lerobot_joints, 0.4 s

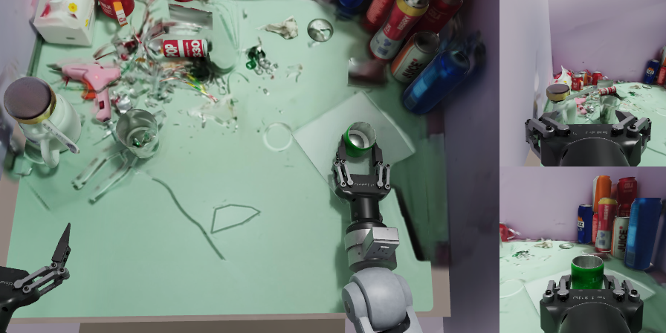R joints -73 72 15 86 19 1 15, 581 -262 29, 97 -6 -24, -6 -100 1, 54. L joints 112 -68 -41 -129 -24 13 2, 416 252 174, 94 -17 -29, -18 -98 2, 102. Camera 302 -5 843, 27 -7 -96, -1 -100 6
{"right_j1.pos": -73.2, "right_j2.pos": 71.7, "right_j3.pos": 14.6, "right_j4.pos": 86.2, "right_j5.pos": 18.5, "right_j6.pos": 0.6, "right_j7.pos": 15.3, "right_grip.pos": 53, "left_j1.pos": 111.9, "left_j2.pos": -67.8, "left_j3.pos": -41.1, "left_j4.pos": -128.9, "left_j5.pos": -24.0, "left_j6.pos": 13.4, "left_j7.pos": 2.0, "left_grip.pos": 100}

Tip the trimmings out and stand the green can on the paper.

{"right_j1.pos": -73.1, "right_j2.pos": 72.0, "right_j3.pos": 14.5, "right_j4.pos": 85.9, "right_j5.pos": 18.4, "right_j6.pos": 0.9, "right_j7.pos": 15.8, "right_grip.pos": 86, "left_j1.pos": 111.9, "left_j2.pos": -67.8, "left_j3.pos": -41.1, "left_j4.pos": -128.9, "left_j5.pos": -24.0, "left_j6.pos": 13.4, "left_j7.pos": 2.0, "left_grip.pos": 100}
